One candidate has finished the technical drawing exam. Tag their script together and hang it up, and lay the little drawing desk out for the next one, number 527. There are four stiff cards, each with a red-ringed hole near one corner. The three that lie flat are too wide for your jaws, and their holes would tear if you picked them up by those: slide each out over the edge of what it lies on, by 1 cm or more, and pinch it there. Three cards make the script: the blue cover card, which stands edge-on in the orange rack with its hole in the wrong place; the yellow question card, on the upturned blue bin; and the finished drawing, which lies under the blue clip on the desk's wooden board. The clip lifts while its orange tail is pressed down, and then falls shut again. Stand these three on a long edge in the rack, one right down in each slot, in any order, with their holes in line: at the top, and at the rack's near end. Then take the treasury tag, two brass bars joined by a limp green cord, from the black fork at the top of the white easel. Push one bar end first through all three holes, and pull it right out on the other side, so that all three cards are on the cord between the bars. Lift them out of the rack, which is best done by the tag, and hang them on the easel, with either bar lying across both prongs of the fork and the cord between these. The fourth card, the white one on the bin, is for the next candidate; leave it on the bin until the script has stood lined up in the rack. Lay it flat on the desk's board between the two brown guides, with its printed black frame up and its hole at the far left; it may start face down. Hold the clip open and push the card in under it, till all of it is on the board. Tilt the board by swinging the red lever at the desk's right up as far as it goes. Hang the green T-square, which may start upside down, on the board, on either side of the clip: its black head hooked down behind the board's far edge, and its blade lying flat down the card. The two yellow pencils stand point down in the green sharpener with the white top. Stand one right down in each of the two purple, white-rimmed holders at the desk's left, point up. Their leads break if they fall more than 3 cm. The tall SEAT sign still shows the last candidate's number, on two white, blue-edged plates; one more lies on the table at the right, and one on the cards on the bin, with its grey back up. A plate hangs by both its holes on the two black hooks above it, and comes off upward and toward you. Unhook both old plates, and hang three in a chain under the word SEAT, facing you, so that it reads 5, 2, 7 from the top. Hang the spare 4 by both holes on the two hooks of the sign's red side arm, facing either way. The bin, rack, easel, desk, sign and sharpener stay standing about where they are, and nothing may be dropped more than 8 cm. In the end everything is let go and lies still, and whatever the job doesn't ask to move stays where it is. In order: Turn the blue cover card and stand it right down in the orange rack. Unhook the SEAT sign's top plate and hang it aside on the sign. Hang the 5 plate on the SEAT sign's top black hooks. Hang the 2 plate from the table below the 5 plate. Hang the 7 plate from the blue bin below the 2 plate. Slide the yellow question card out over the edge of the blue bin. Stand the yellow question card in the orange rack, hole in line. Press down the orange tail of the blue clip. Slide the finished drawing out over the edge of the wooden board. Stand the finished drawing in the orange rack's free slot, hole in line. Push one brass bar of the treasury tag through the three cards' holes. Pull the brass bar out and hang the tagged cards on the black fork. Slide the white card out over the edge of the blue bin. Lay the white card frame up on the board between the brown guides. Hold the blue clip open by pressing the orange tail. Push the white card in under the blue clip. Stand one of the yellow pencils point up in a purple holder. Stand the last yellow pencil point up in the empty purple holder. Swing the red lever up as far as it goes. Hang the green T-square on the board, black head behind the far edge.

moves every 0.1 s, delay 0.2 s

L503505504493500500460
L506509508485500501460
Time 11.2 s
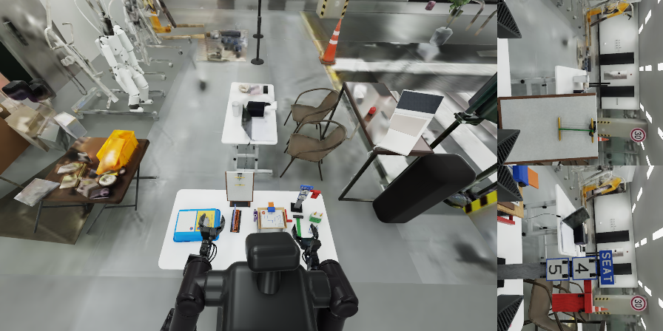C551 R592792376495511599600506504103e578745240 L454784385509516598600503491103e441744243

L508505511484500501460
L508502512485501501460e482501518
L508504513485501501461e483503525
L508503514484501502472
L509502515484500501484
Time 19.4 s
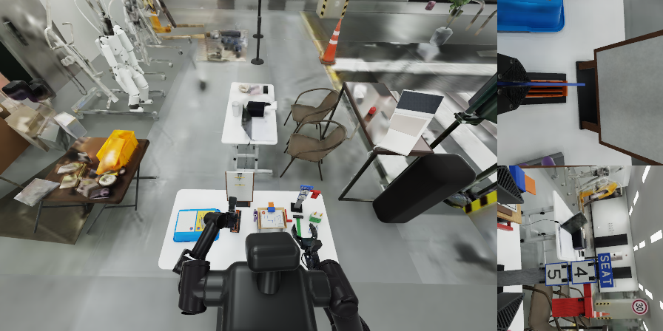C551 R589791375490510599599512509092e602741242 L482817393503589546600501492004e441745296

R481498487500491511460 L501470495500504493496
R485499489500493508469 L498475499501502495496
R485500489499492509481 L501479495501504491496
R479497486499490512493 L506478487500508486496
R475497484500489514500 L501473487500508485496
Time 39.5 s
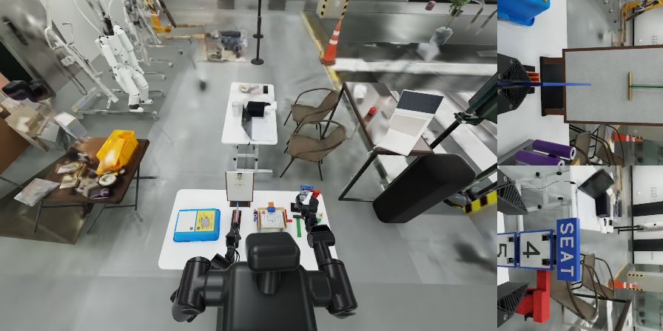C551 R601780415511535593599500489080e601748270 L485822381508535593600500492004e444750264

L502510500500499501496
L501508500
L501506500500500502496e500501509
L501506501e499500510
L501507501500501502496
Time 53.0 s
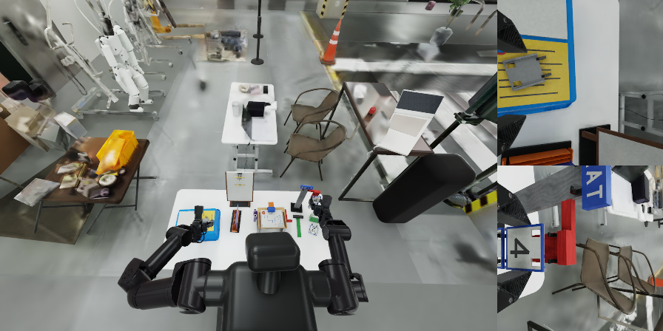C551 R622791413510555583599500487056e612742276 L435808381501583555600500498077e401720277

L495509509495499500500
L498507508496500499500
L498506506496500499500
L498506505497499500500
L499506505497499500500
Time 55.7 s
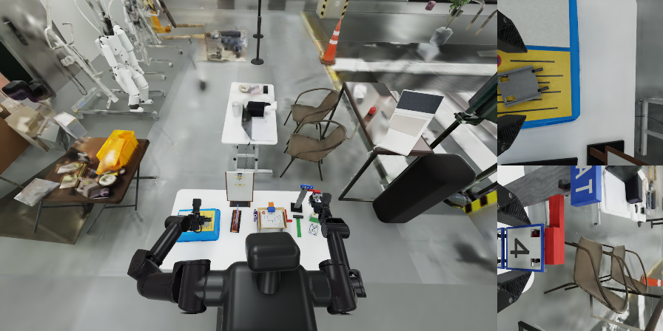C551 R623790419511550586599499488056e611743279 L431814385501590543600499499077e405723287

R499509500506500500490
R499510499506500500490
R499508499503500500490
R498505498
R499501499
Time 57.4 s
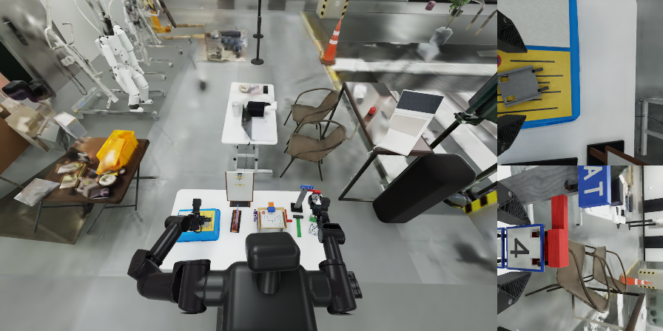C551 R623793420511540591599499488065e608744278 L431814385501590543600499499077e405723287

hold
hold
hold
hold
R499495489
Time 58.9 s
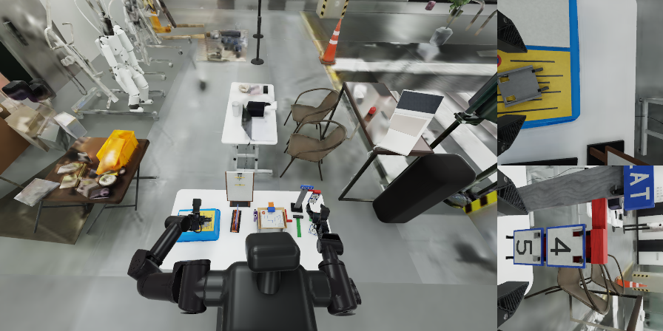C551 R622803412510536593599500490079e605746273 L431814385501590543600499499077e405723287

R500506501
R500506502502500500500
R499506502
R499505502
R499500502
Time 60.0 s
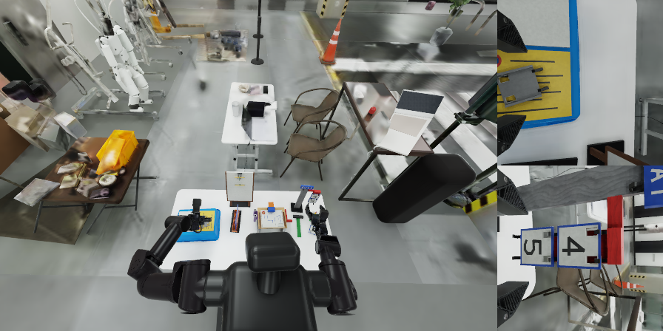C551 R622807413509534593600500491079e603747277 L431814385501590543600499499077e405723287

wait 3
R500503509
R500505516500501500500
R499502516
R499501514
R501503511
R500503511
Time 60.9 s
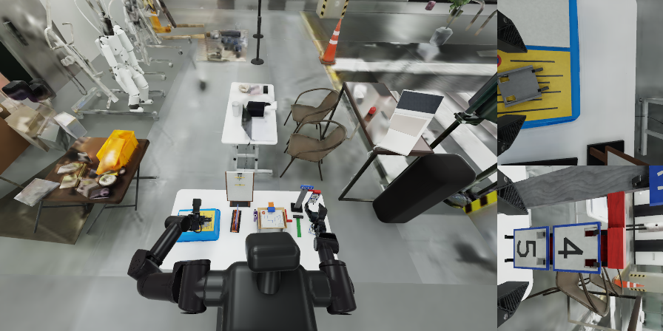C551 R622809417510534593599500490079e601746282 L431814385501590543600499499077e405723287

R500501507
R500500504
R500501502
R500501502500501500464
R500500501500501500464
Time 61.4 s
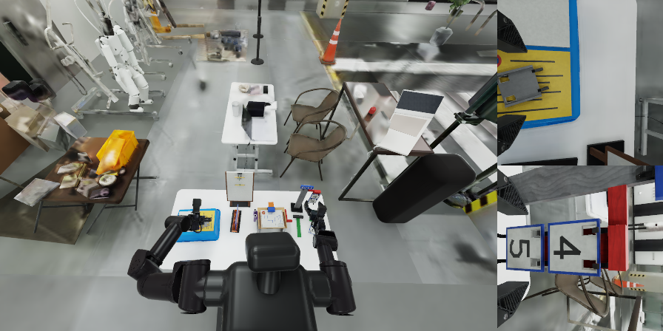C551 R623810421510534593599500490079e600746287 L431814385501590543600499499077e405723287

R500500500500500500470e504498500
R500500500500500500487e505498500
R501500500500500499489
R501500500500500500489
R501500499500500500488
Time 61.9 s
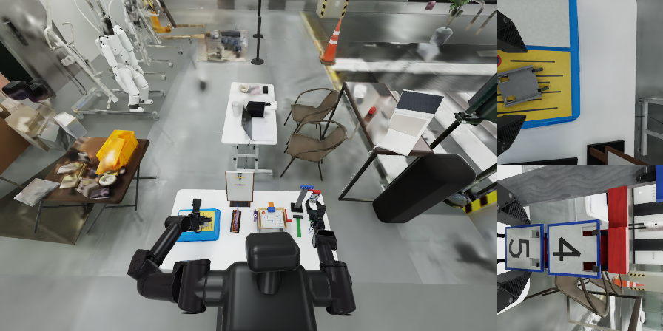C551 R622810421510534593599500489056e601745288 L431814385501590543600499499077e405723287

R501499499497500501490
R502498498494500501490
R502497497493500500490
R502496496493500500490
R501496497493500500490
R501496497493500500490
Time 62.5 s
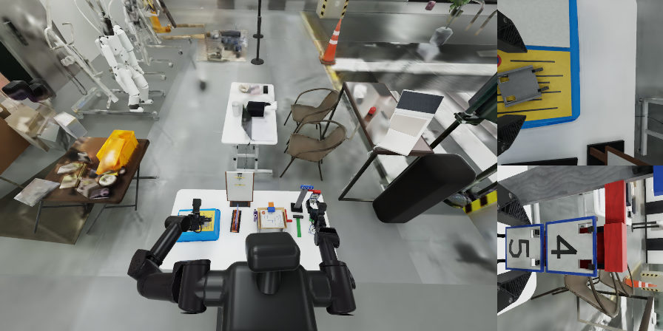C551 R623809421510542590599500489056e604745286 L431814385501590543600499499077e405723287

R500497497494500500490
R500498497496500500490
R500500498
hold
hold
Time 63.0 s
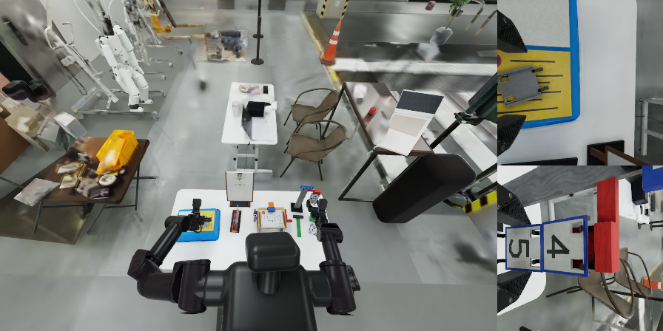C551 R623808420510551586599500489056e607744284 L431814385501590543600499499077e405723287

hold
R499500498
R499500497498499499490
R499500496
R500499496
R499500494
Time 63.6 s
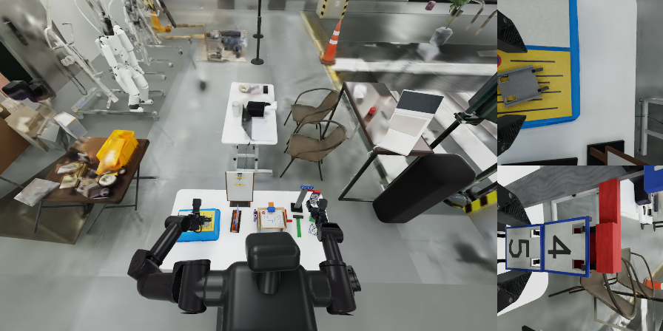C551 R623808419510552585599499489056e608743283 L431814385501590543600499499077e405723287

R500500493
R500500493
R499501493
R499501496
R500500498
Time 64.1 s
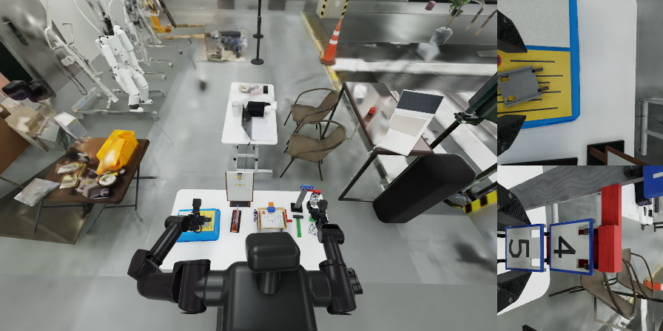C551 R622808416509552585599499490056e609743281 L431814385501590543600499499077e405723287

hold
hold
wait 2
R496496489498500500490
R492492478
R481476483
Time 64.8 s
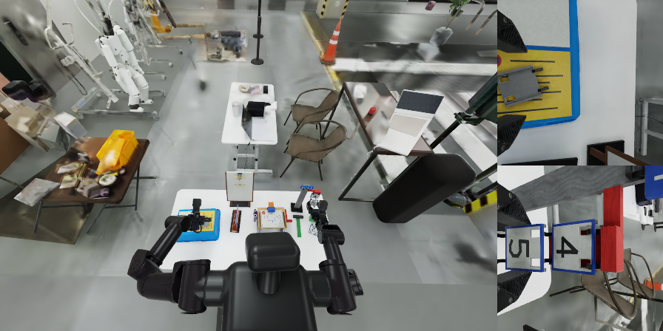C551 R622807415510553584599499490056e609743279 L431814385501590543600499499077e405723287

R472466492
R465455502
R465454503501499501490
R467458505
R471460509
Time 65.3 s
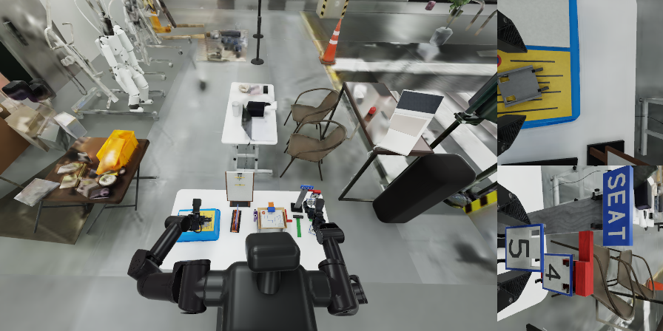C551 R609791410510555583599498490056e610744273 L431814385501590543600499499077e405723287

R483474511
R493488512
R499498509
R498499509
R498498509
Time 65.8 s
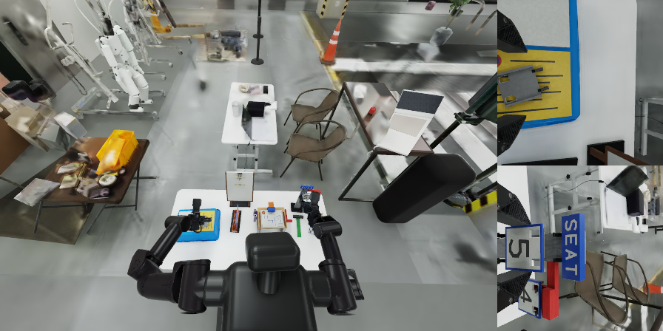C551 R602781414509554584599499490056e608744277 L431814385501590543600499499077e405723287

R498499506
R499499503
R499499501
R499499501
R499499501
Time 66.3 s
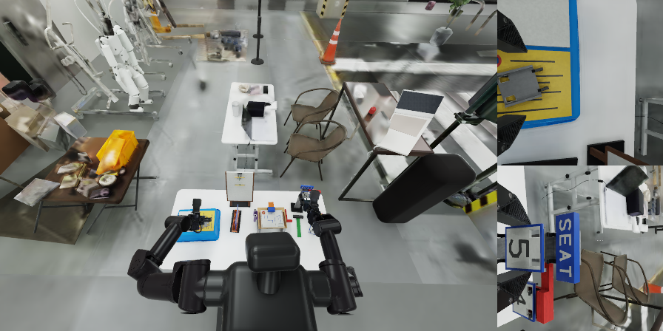C551 R602781416509554584599499490056e608744279 L431814385501590543600499499077e405723287

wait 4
R500500504
R501501507
R501500508
R500499507
R500499507
R500500506502500500490
R500501506505500499490
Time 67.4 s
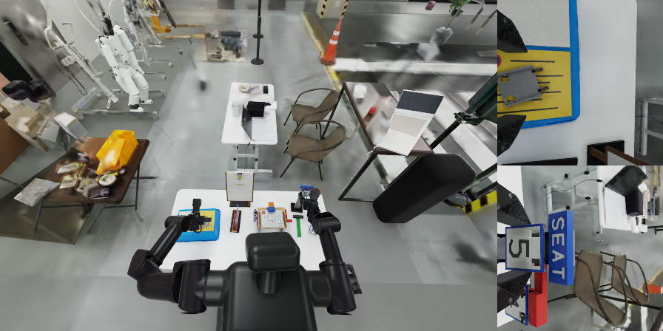C551 R602781419509554584599499490056e607744282 L431814385501590543600499499077e405723287

R500503505506500499490
R500504504506500500490
R500505503507500500490
R500506502507500500490
R500508500506500500490
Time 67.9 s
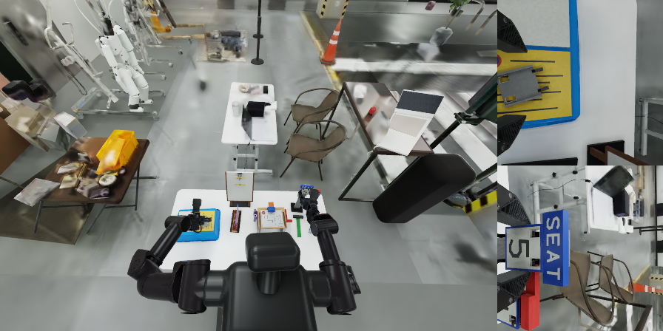C551 R603781423510545589599499490056e606744281 L431814385501590543600499499077e405723287

R500506499503500500490
R500506497
R500502499
hold
hold
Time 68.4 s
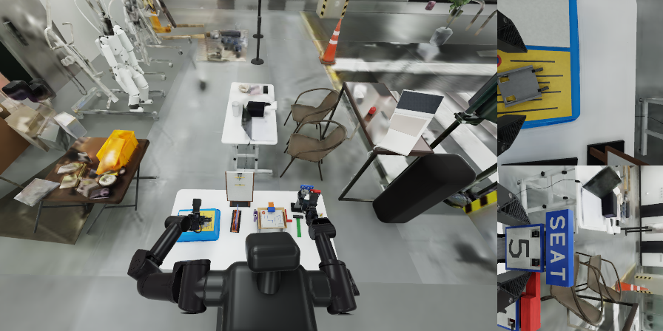C551 R603782423510539592599499490056e605745279 L431814385501590543600499499077e405723287

hold
hold
R500501499500500500526
R500501499500500500526
R501500500500500500521
R501500500500500500509
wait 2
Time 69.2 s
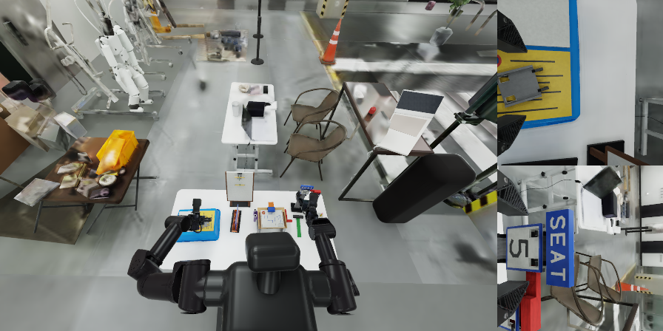C551 R603783423509539592599499490079e605745278 L431814385501590543600499499077e405723287

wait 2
R499497492
R499493484
R499493479
R500493478
R500497486498492480500
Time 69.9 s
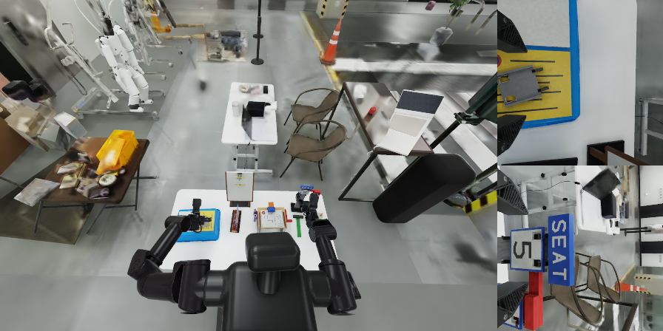C551 R602781420509539592600500490080e607745276 L431814385501590543600499499077e405723287

R501500495497484460500
R499499500497480452500
R498497502497479452500
R498497501496479453500
R499496502496479453500
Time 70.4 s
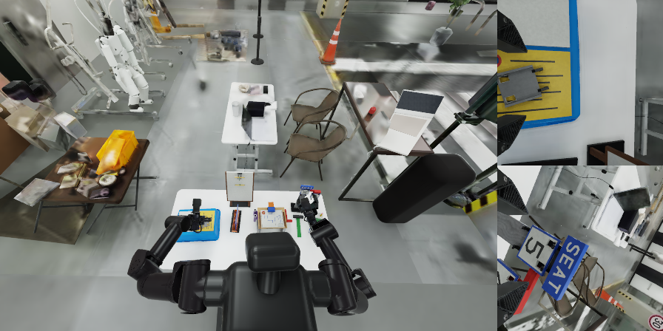C551 R602780415511539591580441515080e621736277 L431814385501590543600499499077e405723287

R498495503497479453500
R499495503497479453500
R499496502497479453500
R500496503498479453500
R501497503498480453500
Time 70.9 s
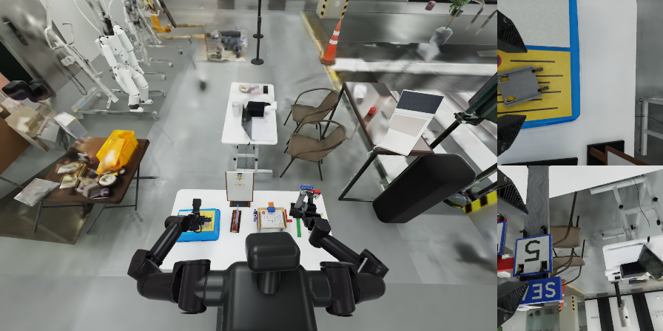C551 R602780414510540591508408539080e632723287 L431814385501590543600499499077e405723287

R502497503497481453500
R502498503497480453500
R503497503498480453500
R510509496494488472500e507488500
R515521489490496490500
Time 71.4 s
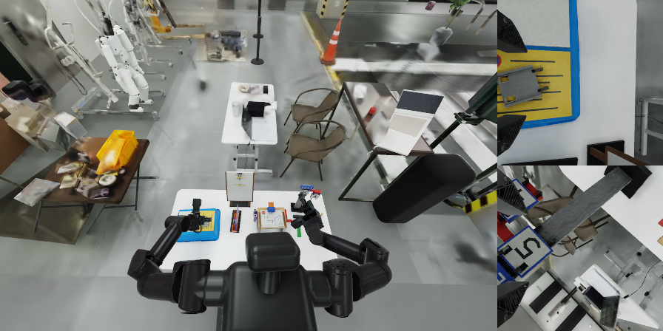C551 R601780414509540591424443532080e636713296 L431814385501590543600499499077e405723287

R517527484489499497500
R511520487492499498500
R510519488492499498500
R512525485490499498500
R515528484489499497500
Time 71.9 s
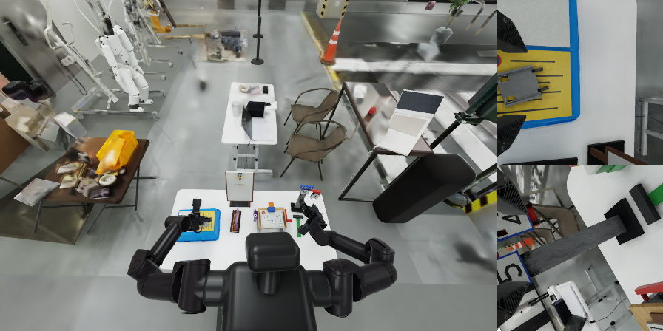C551 R606792408509554584413463533080e639709295 L431814385501590543600499499077e405723287

R511518490493499498500
R510517490493499498500
R512524486490499497500
R515528483488499497500
R511517491493499498500
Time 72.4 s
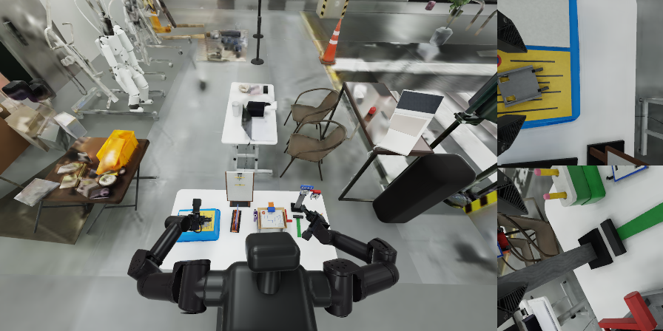C551 R611805399509568573411473537080e640708294 L431814385501590543600499499077e405723287

R510517491493499498500
R511524486490499498500
R513528484489499497500
R508518491493499498500
R507518491493499498500
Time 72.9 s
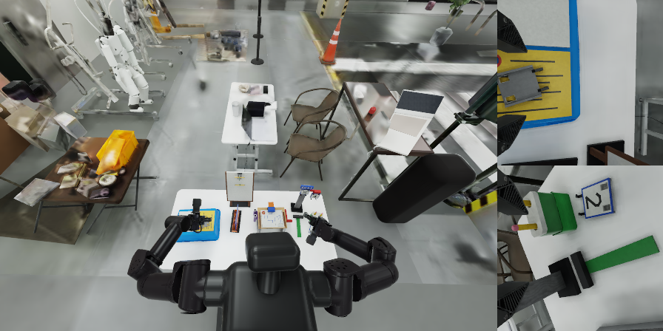C551 R617816392511578562410482539080e640708295 L431814385501590543600499499077e405723287

R510524487490499498500
R512527485489499498500
R508518492493499498500
R506515494494499499500e494508503
R505514493494499499500e494509503
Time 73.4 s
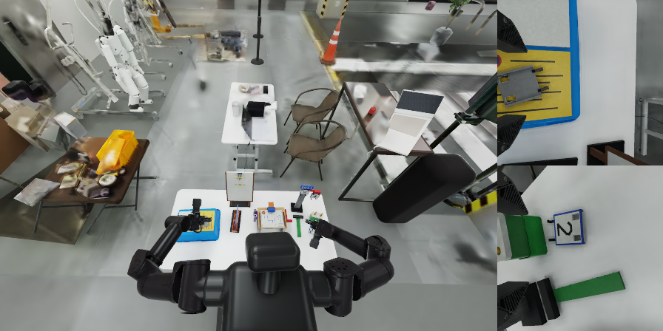C551 R623829384513587547408493539080e637710299 L431814385501590543600499499077e405723287

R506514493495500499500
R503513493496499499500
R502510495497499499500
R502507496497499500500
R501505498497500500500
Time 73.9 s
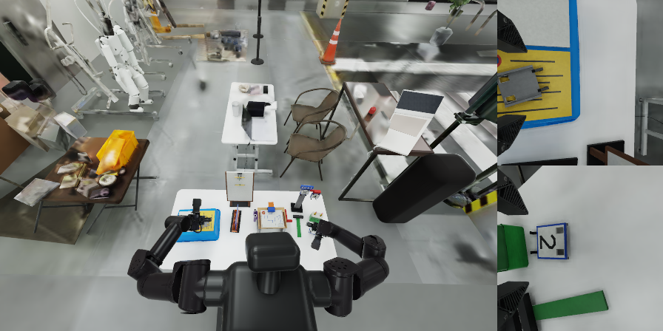C551 R625835381514591540408497539080e634713300 L431814385501590543600499499077e405723287

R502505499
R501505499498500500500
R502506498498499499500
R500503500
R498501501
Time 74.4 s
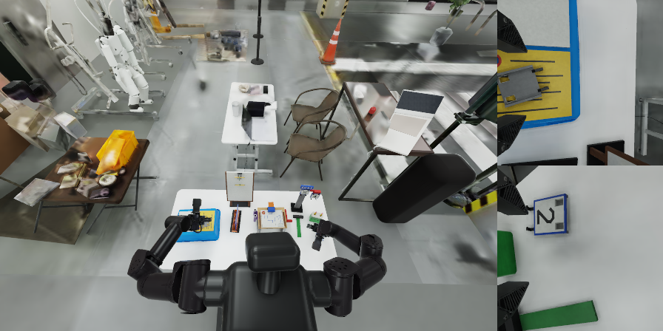C551 R627838379515592535408500539080e633714302 L431814385501590543600499499077e405723287

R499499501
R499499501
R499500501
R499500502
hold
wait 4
